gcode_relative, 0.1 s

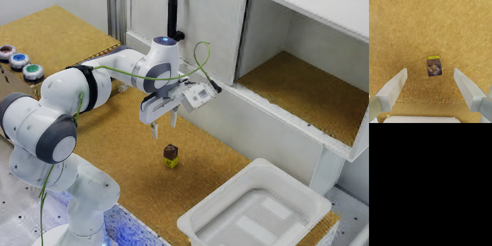R 342 3 146, 0 -3 -100, 100 3 0, 79. Camera -619 -909 1284, 58 50 -64, 69 -72 6

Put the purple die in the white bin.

G91 G1 X1.2 Y-2.9 Z-3.3 A0.2 B0.0 C-0.1 S79.6
